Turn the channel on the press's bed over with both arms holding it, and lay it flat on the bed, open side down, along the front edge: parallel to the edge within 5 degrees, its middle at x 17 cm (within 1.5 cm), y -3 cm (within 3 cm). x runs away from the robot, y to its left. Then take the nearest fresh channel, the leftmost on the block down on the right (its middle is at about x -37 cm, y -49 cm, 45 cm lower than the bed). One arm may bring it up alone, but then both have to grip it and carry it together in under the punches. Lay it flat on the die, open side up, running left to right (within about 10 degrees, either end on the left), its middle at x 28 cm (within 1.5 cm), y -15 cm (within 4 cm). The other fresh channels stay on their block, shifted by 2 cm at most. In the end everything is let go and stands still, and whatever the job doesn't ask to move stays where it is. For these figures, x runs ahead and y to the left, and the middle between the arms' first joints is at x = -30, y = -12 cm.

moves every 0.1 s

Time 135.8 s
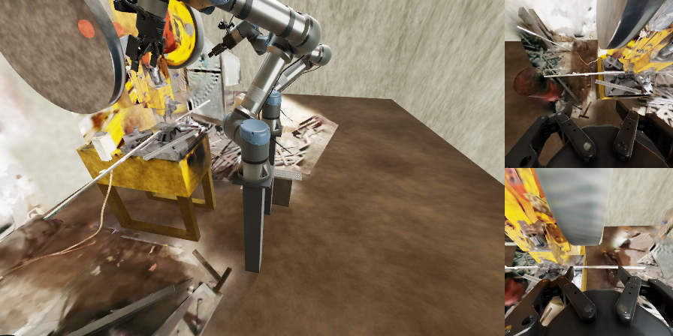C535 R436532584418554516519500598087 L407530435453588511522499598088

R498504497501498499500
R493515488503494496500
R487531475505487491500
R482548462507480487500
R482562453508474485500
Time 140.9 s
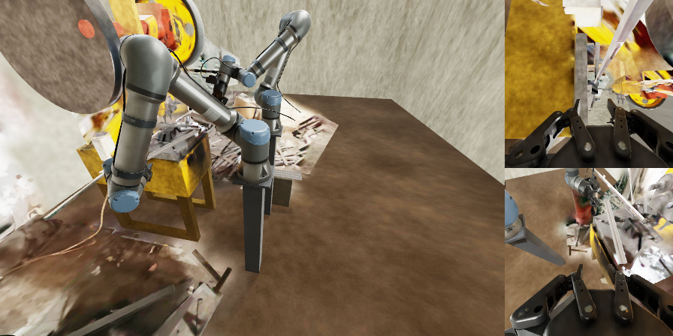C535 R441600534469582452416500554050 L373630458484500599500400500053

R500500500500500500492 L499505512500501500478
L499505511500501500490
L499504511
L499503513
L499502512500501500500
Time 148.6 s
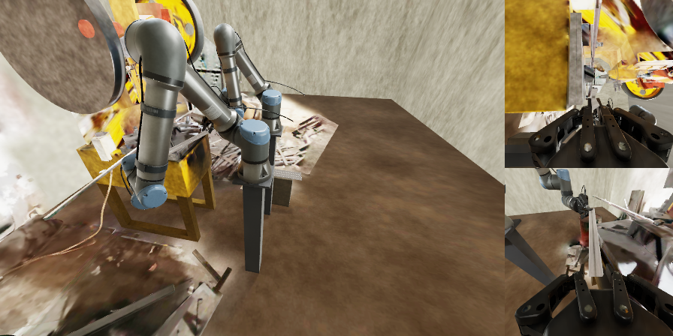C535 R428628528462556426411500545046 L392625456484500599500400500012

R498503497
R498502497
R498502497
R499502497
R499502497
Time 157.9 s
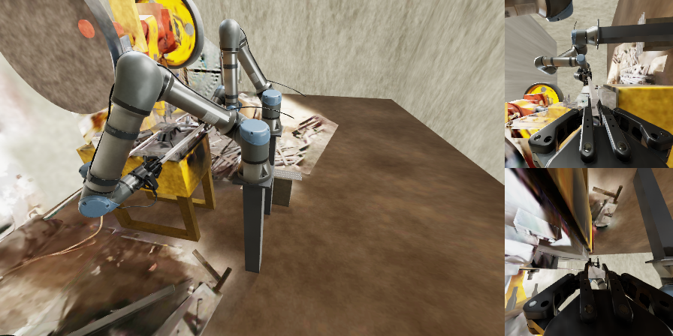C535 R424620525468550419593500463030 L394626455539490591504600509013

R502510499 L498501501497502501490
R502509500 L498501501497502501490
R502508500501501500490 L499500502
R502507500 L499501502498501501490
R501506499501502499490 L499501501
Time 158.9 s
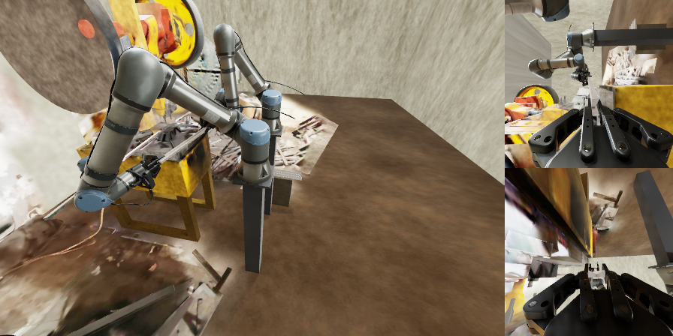C535 R425626525467553422592500461030 L393627456542496591501600503013

R501503499501501500490
R501503499 L499500501499501500490
R501503500
R500503500 L499501501
R500503500 L499501501499501501490
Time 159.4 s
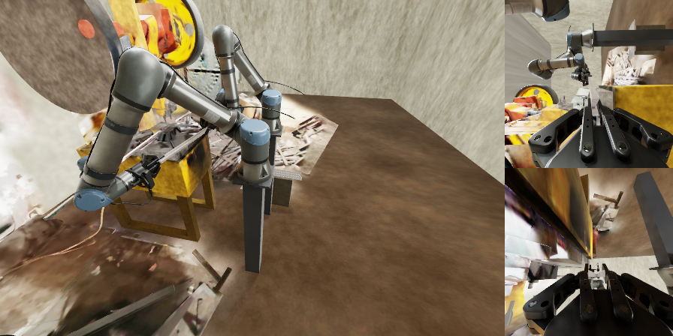C535 R426628525466554423592500460030 L392627456543497590501600503013

R500503499
R501502499500501499490
R501502499 L499500500499501501490
R501502499
R500503500
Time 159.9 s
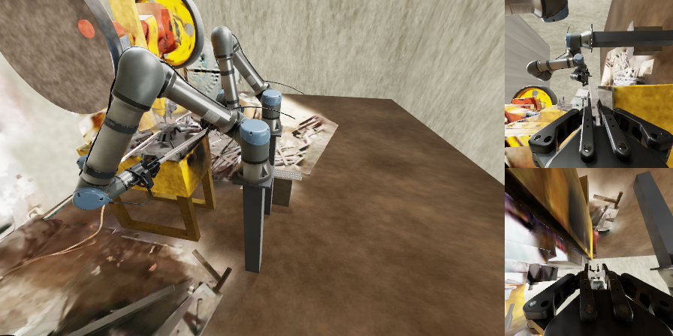C535 R426629525466554423591500459030 L392627456544498590500600502013

R500503499 L499500500498500500490
R500502500501500500490
hold
hold
hold
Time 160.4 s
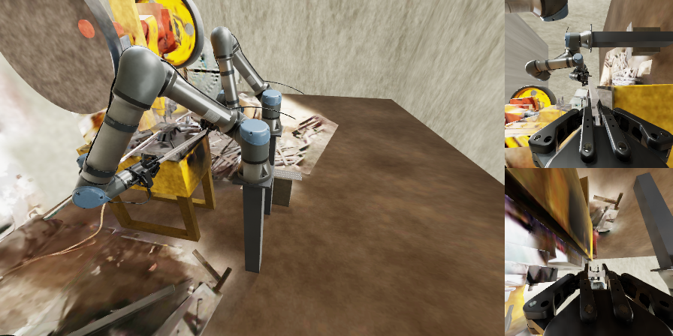C535 R426629525466554423591500459030 L392627456544500590500600500013

hold
R500500500500500500516
R500500500500500500516
R500500500500500500516
R500500500500500500510
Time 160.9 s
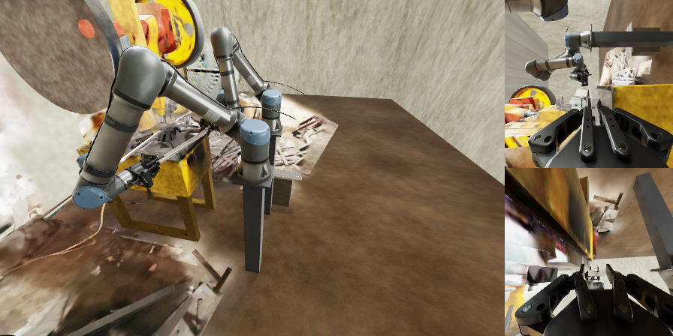C535 R426629525466554423591500459046 L392627456544500590500600500013

hold
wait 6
R503497504
R505493508
R505493507
R504492507
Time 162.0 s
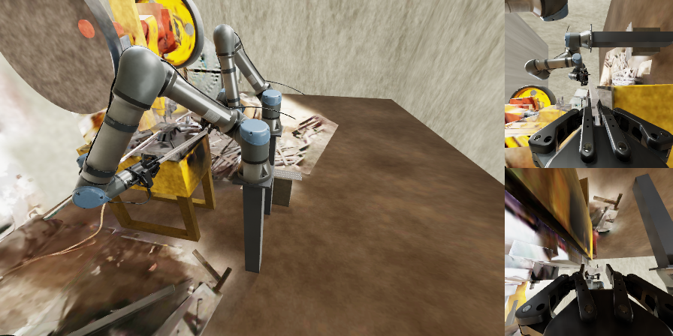C535 R427628527466555424591500459045 L392627456544500590500600500013

R505492508
R504493508
R504493508
R505493508
R505493507
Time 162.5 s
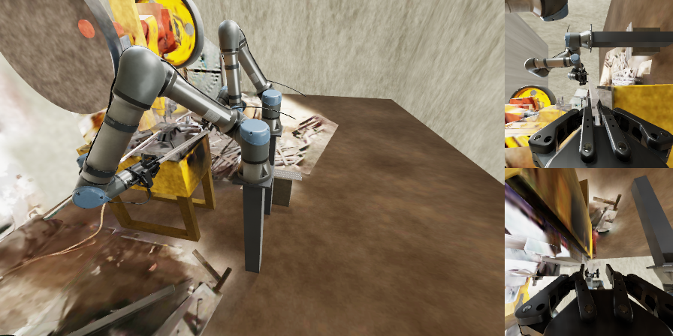C535 R429624530466555424591500459045 L392627456544500590500600500013

R505494508501500500500 L499501500500499500490
R506495509502499499500 L497502500500498500490
R505495509 L497501501
R506497508503499499468 L496502501501496500490
R507499509504499498468 L495503500501494500490
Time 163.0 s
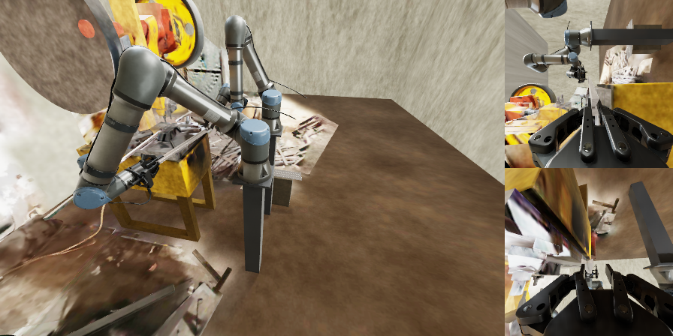C535 R432623534467557425592500460036 L391628456541500591500600500013

R507499509504499499470 L495503500500494500490
R506500509504499498486 L496503500500495500490
R506501508505499498500 L496502500500496500490
R507501509506498498500 L495502499500495500490
R504501506504499499500 L496501500500497500490
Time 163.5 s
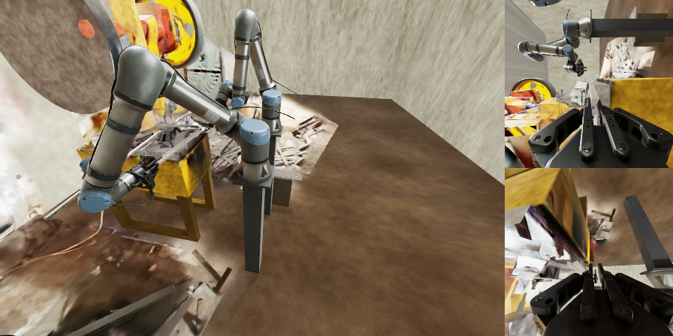C535 R435623538471564429593500462014 L389629456533500594500600500012

R504501505503499499500 L497501500500497500490
R504501505503499498500 L497501500500497501490
R505501506504498498500 L496502500500496500490
R504501506504499499500 L496501500500497500490
R503501505503499499500 L497501500500498500490
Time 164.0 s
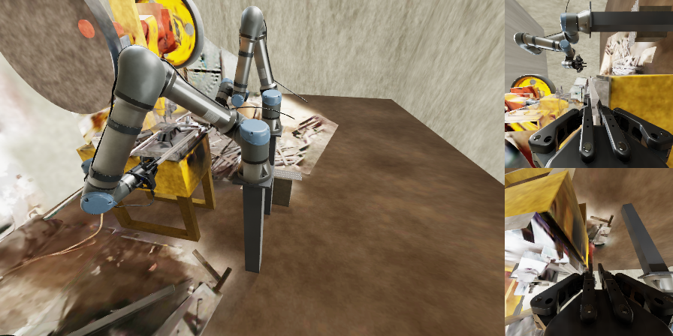C535 R437623540473568432593500464014 L387630456529500596500600500012

R504501505503500499500 L498501500500498500490
R503501504 L498502500
R503500504502499499500 L498501500500498500490
R503501503502499499500 L498501500500498500490
R502500504 L498502500
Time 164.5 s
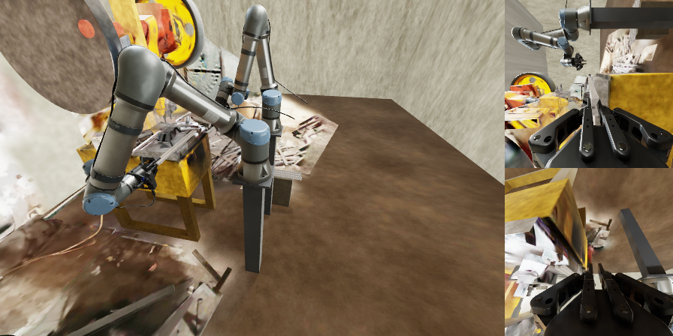C535 R438624542475571434594500465014 L386630456526500597500600500012

R502501503502500499500 L498501500500498500490
R502500503 L499501500
R501500502502499499500 L499501500
R501500503 L498501500500499500490
hold
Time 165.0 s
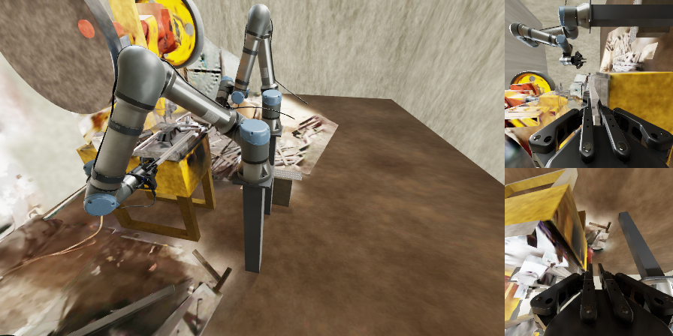C535 R439624543477573436594500466014 L386630456524500597500600500012

R501500502501500500500
R501500501 L501502500
R502500502502500499500 L501502500
R502501502 L501502500
R502500502502499499500 L500501500
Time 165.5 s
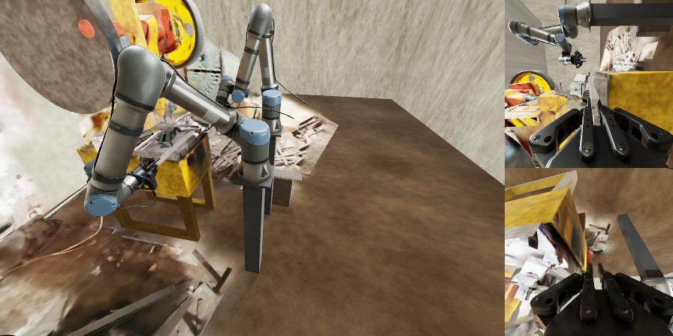C535 R440624544477574437594500466014 L386631456524500597500600500012

R501501502 L500502500
R501500503
R501501502501500500500
L499500500500500501520
L499500500500500501520
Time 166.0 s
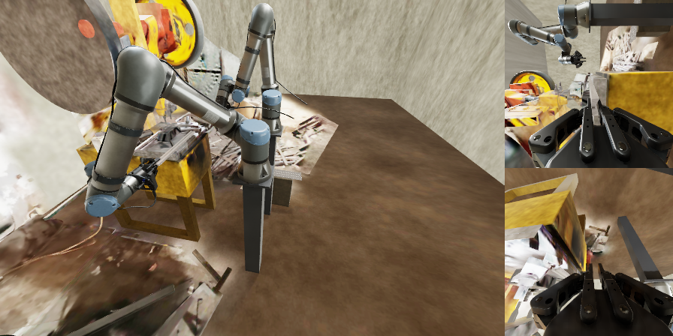C535 R440624544478575438594500467014 L386631456524499597500600501017

L499500500500500501520
L500500500499500500512
hold
hold
hold
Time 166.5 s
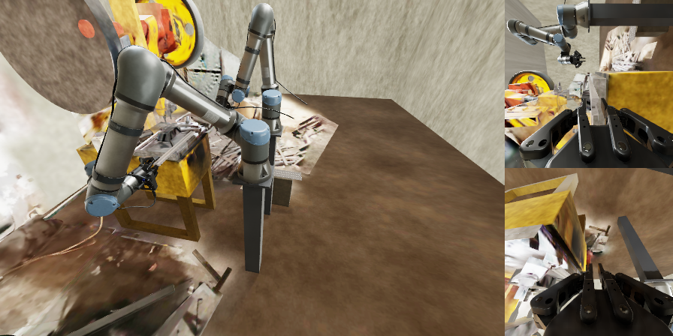C535 R440624544478575438594500467014 L386632456524500597500600500032

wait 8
L495500485
L488500456
L485501442
L492501461
L498501488
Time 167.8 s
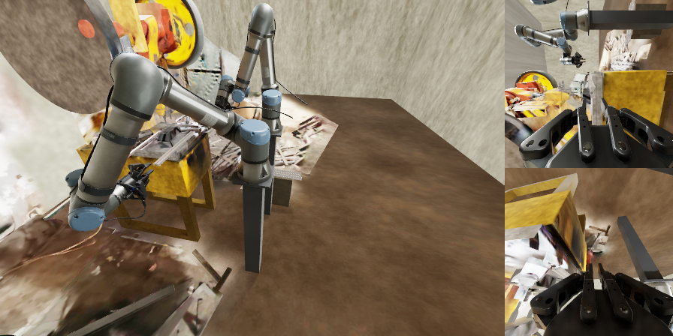C535 R440624544478575438594500467014 L382631441524501597500600500032

hold
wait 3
L500498501499500498500
L501495503498500496500
L502491505496500494500
L502488507495500492500
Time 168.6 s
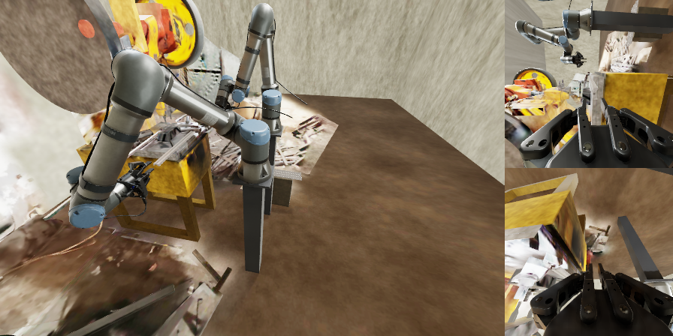C535 R440624544478575438594500467014 L382629442524502597505600497032

L502485508494500491500
L503483510493499489500
L504481511491499488500
L506479513490499486500
L506478514490499485500
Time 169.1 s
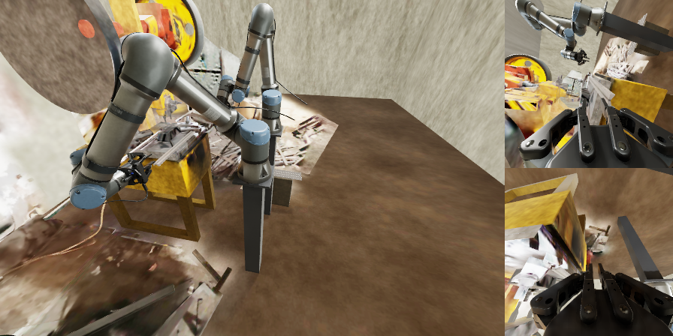C535 R440624544478575438594500467014 L384622447524509597524596485032

L508477516490498483500
L509477517489497482500
L511476518488496482500
L511476519488496482500
L513475520488495482500
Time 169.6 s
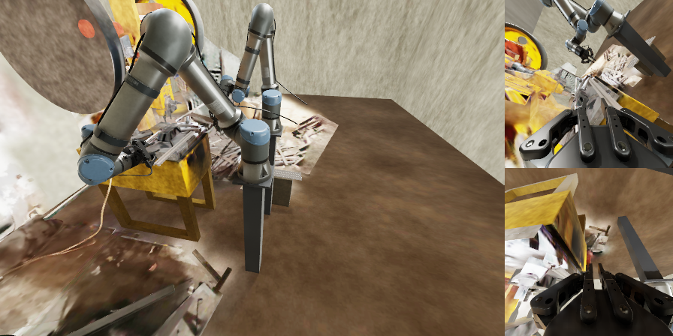C535 R440624544478575438594500467014 L388611455523519595551581472032

L514476521488495481500
L516477521488494481500
L516478521488493481500
L517479521488492481500
L518480521489492482500
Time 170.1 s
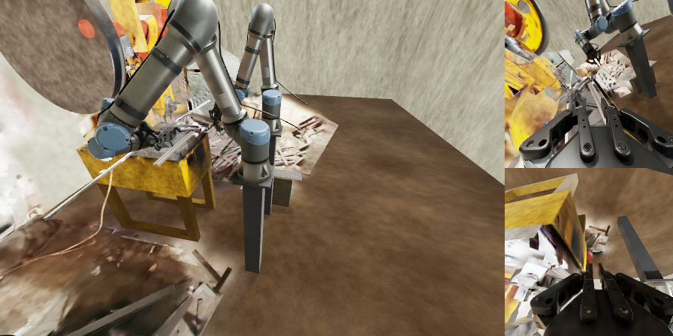C535 R440624544478575438594500467014 L395601464520530593575556466032

L519482521490492482500
L519484520490491483500
L519485519490491483500
L519487519491491484500
L519488518492491485500
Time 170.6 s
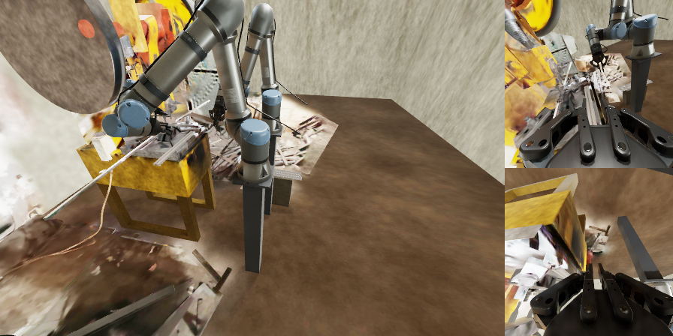C535 R440624544478575438594500467014 L403594473517538591591529471032

L518490517493491486500
L517491515494491487500
L516492514495492489500
L515494513495493490500
L513495511496494491500
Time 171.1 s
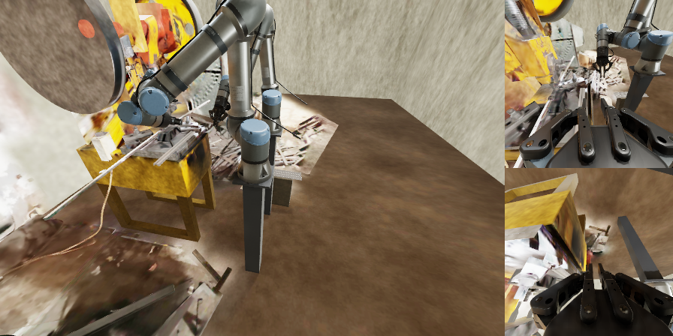C535 R440624544478575438594500467014 L410591480513543589598508481032

L511496509496494492500
L508497507497495494500
L506498506498497496500
L504499503499498498500
L502499501
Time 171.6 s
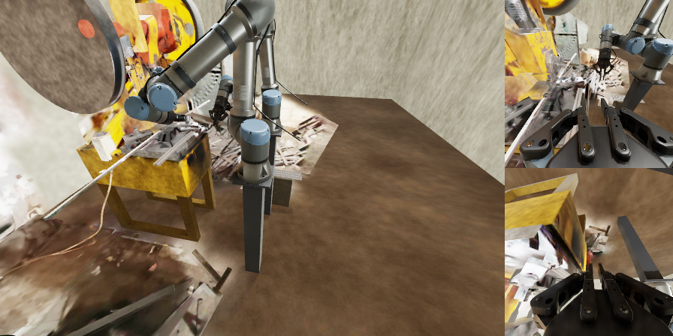C535 R440624544478575438594500467014 L413590482512545588599500487032

L501500500
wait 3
R499503502500501498500
R496514509501505492500
R492531520503512484500
R491550532505519476500
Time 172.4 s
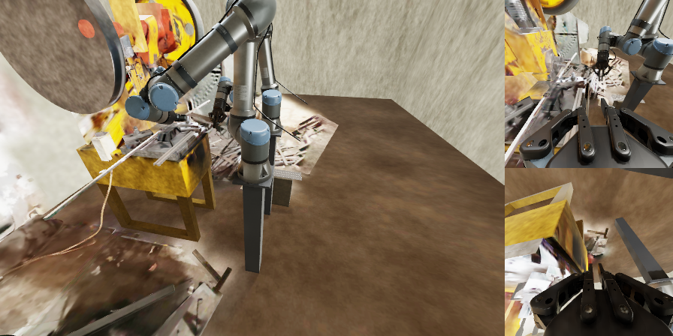C535 R439631549482579442590489458014 L414590482511546588599500487032

R494565542506524470500
R500579550508528464500
R510589556510531460500
R522597559512533457500
R537600560513533456500
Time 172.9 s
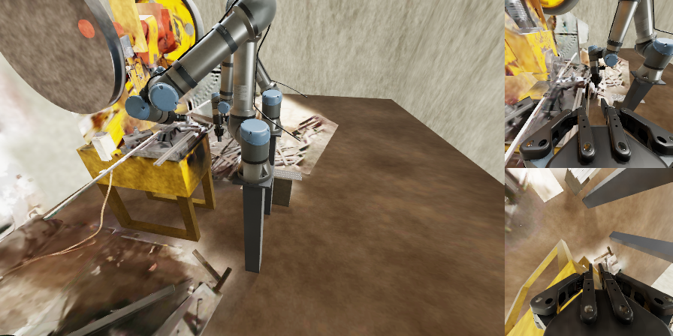C535 R442669572510590457545457421014 L414590482511546588599500487032

R550600558515533455500
R562597553517531456500
R571590546518528457500
R576581539517524460500
R577570531516520464500
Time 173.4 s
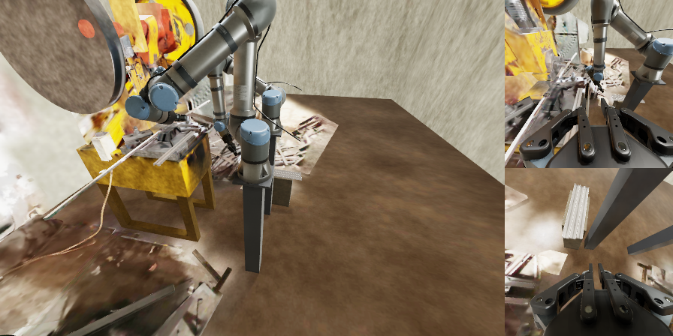C535 R471709594552579467480474406014 L414590482511546588599500487032

R572558524515516469500
R563545516512512474500
R549532511509509481500
R531520506506505488500
R514509503503502495500
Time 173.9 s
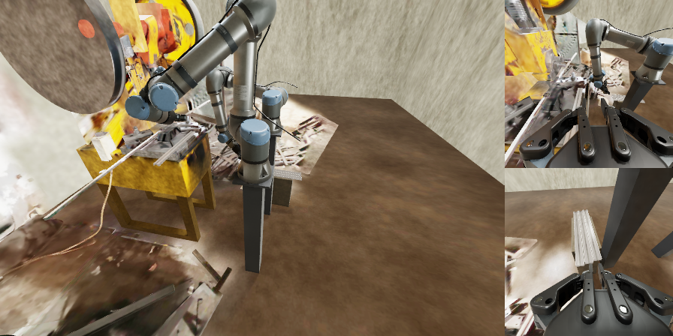C535 R494726600570564470461499408014 L414590482511546588599500487032

R504502501
hold
hold
hold
hold
R510507491499499499500
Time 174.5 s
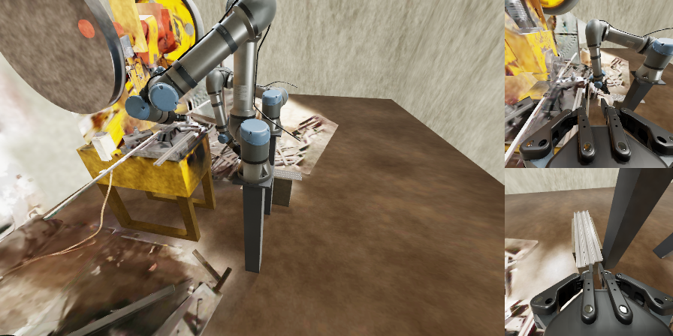C535 R495726600571564470461500408014 L414590482511546588599500487032

R539520469498496496500
R580531446497492492500
R610528438496489489500
R612516450497489489500
R582504470498492492500
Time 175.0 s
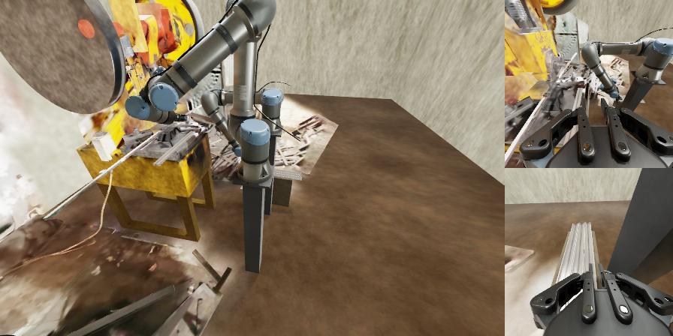C535 R531736580581554477473500404014 L414590482511546588599500487032

R541499488499496496500
R511499497
hold
hold
hold
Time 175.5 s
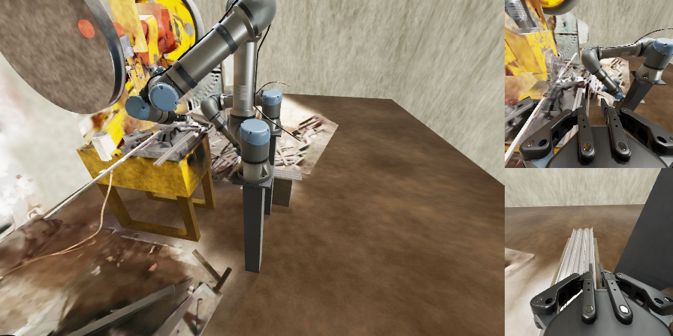C535 R538736578583552478475500403014 L414590482511546588599500487032

R500505499 L500500500500500500482
R500509499 L500500500500500500482
R500512499 L500500500500500500483
R501512500
R500510500
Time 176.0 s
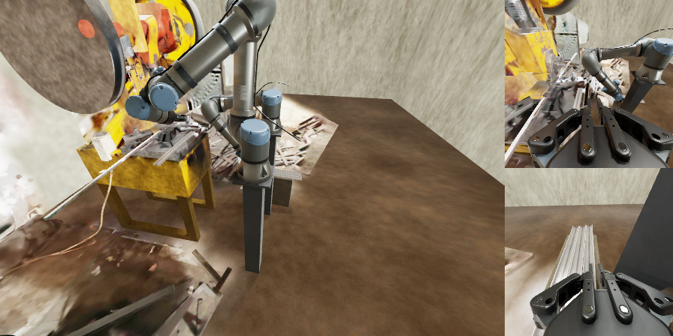C535 R538740578583552478475500403014 L414590482511546588599500487015

R500509500
R500505500
R501504500
R501502500500500500486
R500501500500500500486
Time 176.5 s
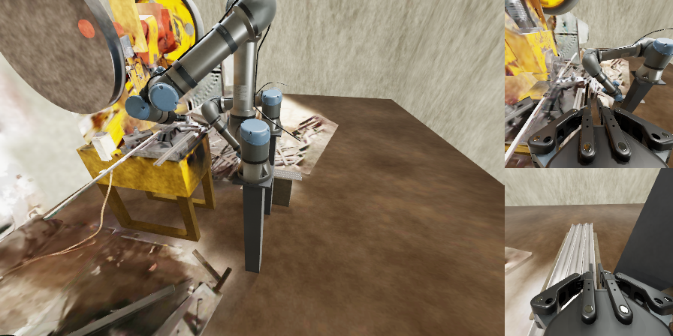C535 R538742578583552478475500403007 L414590482511546588599500487015

R500500500500500500487
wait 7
R500498500
R500496500
R500493500
R500492500
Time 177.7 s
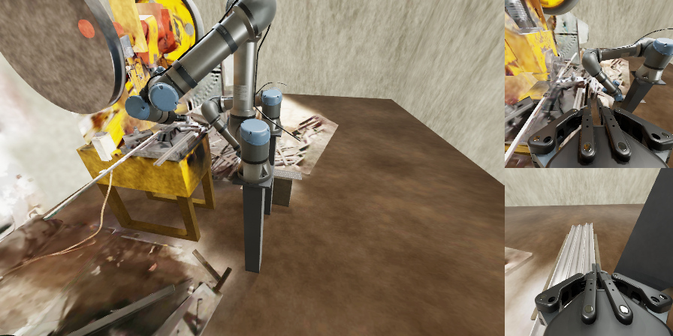C535 R538740578583552478475500403002 L414590482511546588599500487015

R500492500
R500493500
R499494500
R499494500
R500496500
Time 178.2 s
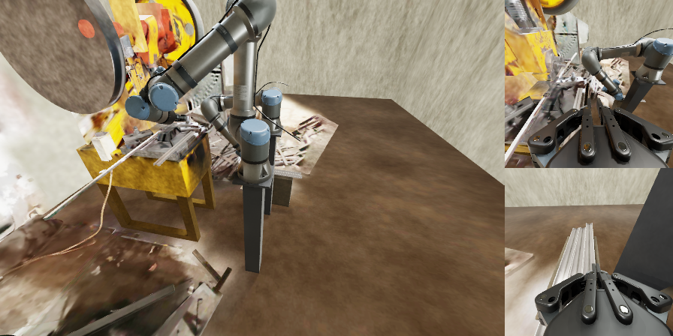C535 R538737578583552478475500403002 L414590482511546588599500487015

R500496500
R500497500
R500496500
R500496500
R500497500
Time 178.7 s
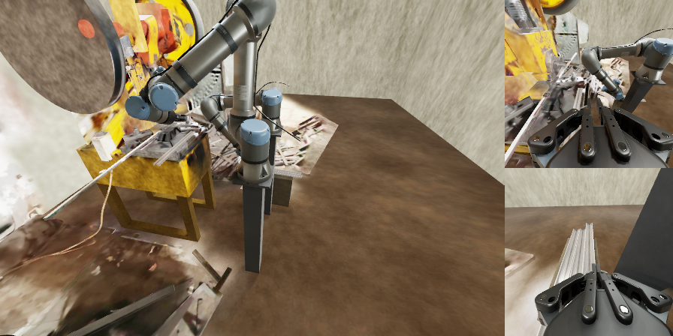C535 R538736578583552478475500403002 L414590482511546588599500487015

R500497500
R500497500
R500497500
R500497500
R501497500
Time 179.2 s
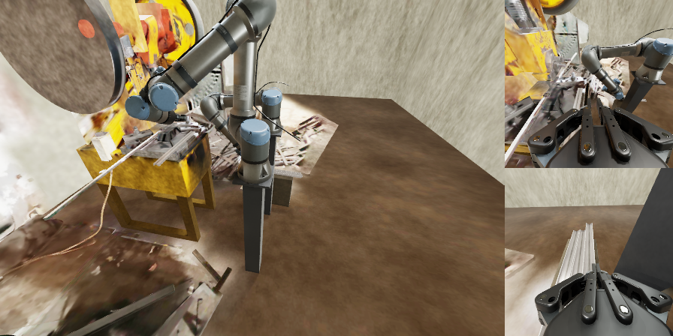C535 R538734578583552478475500403002 L414590482511546588599500487015

R500497500
R500498500
R499498500
R499498500
R500498500
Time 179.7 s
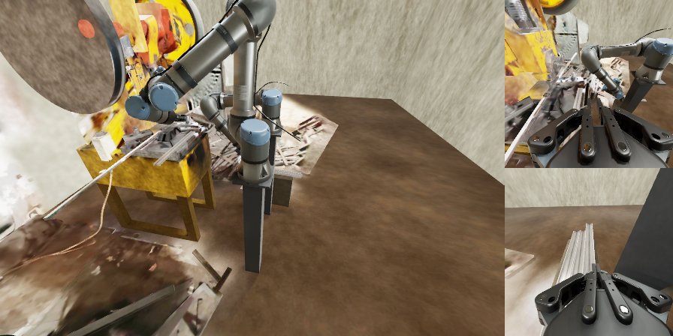C535 R538733578583552478475500403002 L414590482511546588599500487015

hold
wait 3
R497499501
R490496504
R480491509
R468485514
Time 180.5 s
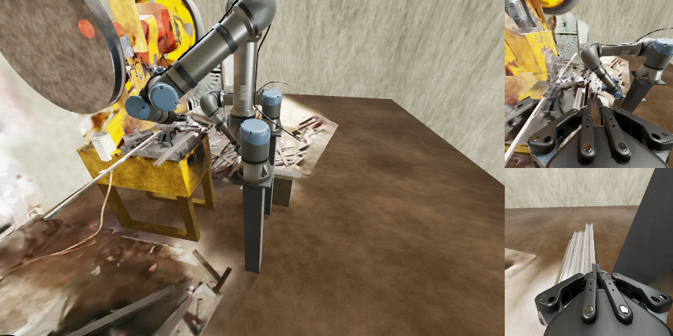C535 R534731580583551478475500403002 L414590482511546588599500487015

R459478520
R452471525500499501498
R448462530
R447452534
R447442539500499500498
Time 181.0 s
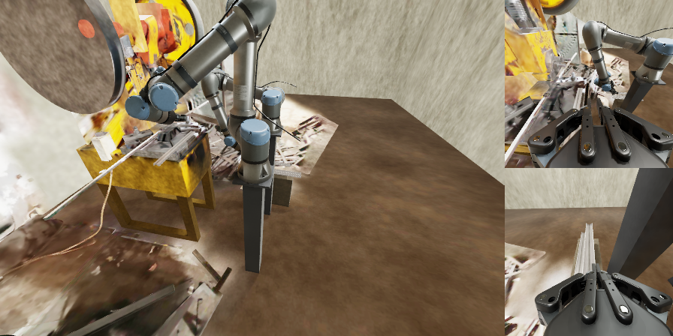C535 R512714592583552479476499403002 L414590482511546588599500487015

R451432543500498500498
R456423545
R464415545
R472410544501499501498
R482407542
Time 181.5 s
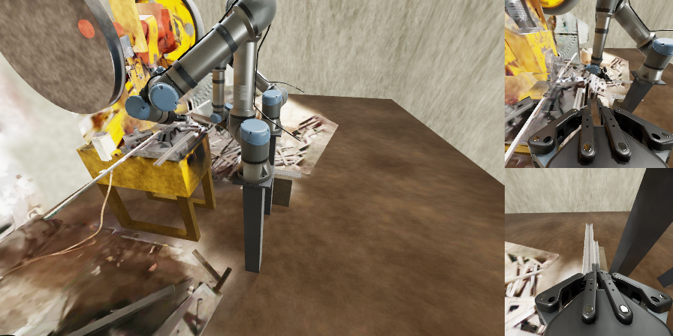C535 R495678611583552481478500402002 L414590482511546588599500487015

R491406539500498500498
R500407535
R506412529
R511419524
R513430518
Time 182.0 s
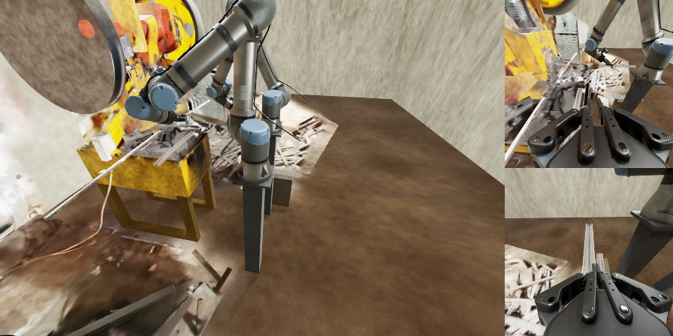C535 R496639625584551482479500402002 L414590482511546588599500487015

R514442514
R512457509500499500498
R508474506
R503489502
R501497501
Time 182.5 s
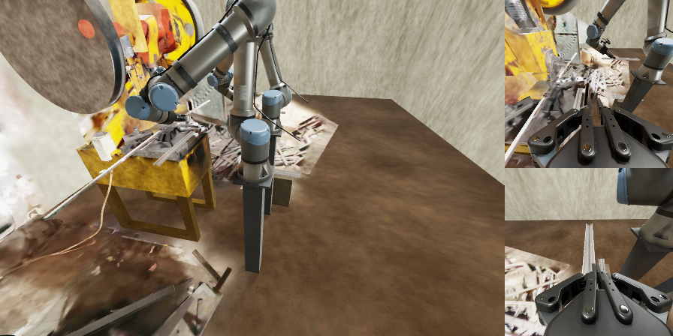C535 R500624628584551483480500402002 L414590482511546588599500487015

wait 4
R498501499501501500498
R493503496503503502498
R486507490506506504498
R479511484508510506498
R472513478510513507498
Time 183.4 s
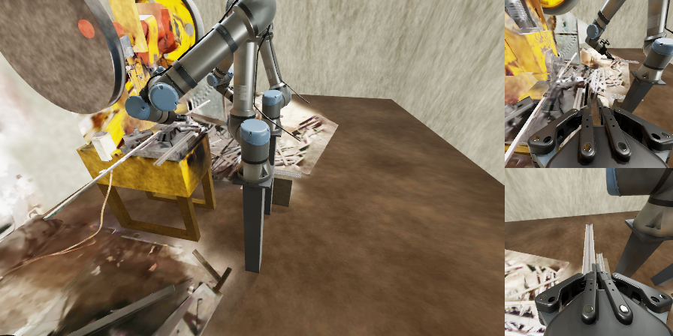C535 R495627624580557480472505404002 L414590482511546588599500487015

R465515473512517508498
R457515468513520510498
R451516464513523511498
R445514461511525512498
R441511457510527511498
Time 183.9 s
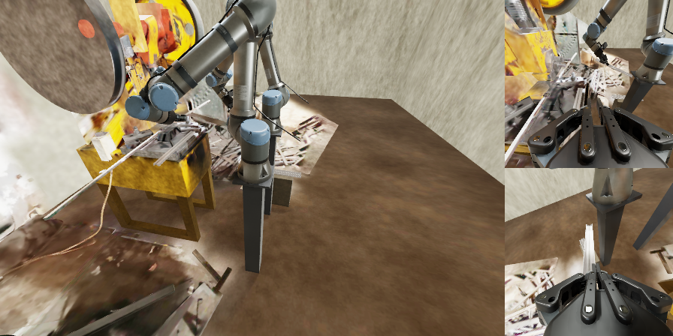C535 R474633609560573468440515421002 L414590482511546588599500487015

R437506453508529511498
R434501449505530511498
R433496447502530511498
R433489445499530510498
R436483443496529508498
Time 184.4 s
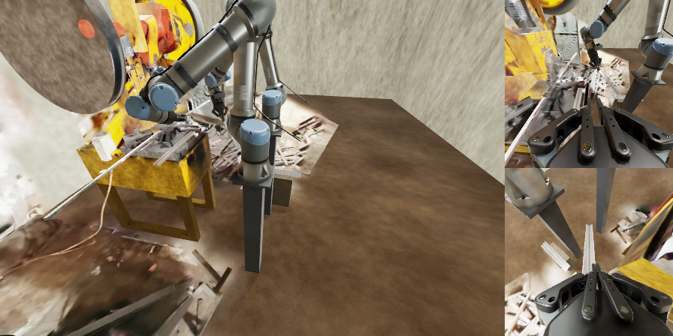C535 R445632585528583451409506458002 L414590482511546588599500487015

R439476441492527507498
R445470441489525505498
R450464442487523504498
R458461444486521502498
R465459446485517501498
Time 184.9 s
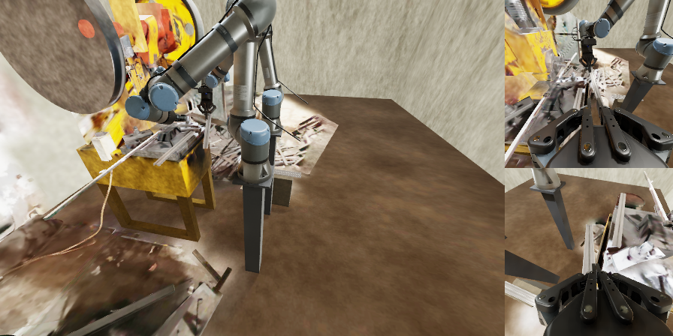C535 R423617559501573432400495494002 L414590482511546588599500487015

R472458450484514500498
R479458455484511499498
R485461461485509498498
R490466467487507498498
R493472473490505498498
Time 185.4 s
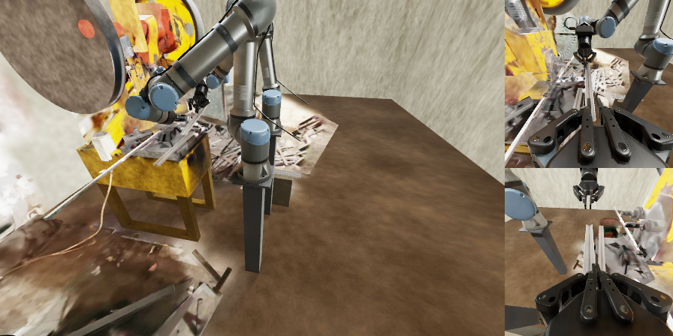C535 R415600541490556418401498511002 L414590482511546588599500487015

R496479480492503499498
R498486487495501499498
R500494494
R500499498
hold
